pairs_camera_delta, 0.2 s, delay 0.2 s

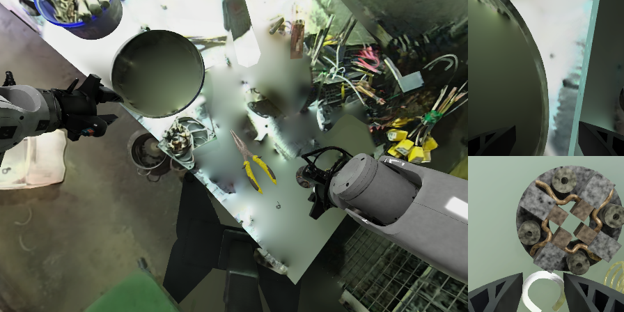R 223 91 595, 1 14 99, 57 -82 11, 26. L -286 -114 551, 26 -21 94, -52 79 32, 51. Camera 621, -1 -14 -99

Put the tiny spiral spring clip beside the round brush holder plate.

R: position x=+0 y=+0 z=+2 grip=+13 | L: grip=+1
